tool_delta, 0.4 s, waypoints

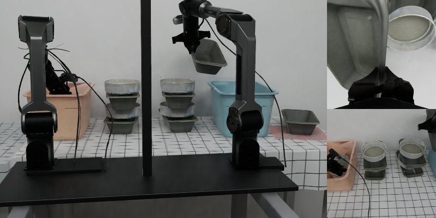R 112 88 1484, 9 71 70, -99 16 -3, 9. L -359 313 1424, 38 81 45, -75 -2 66, 19. Camera 414, 0 22 98, 100 0 0

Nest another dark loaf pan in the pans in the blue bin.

R569401555503531502491 L446489427502502501501
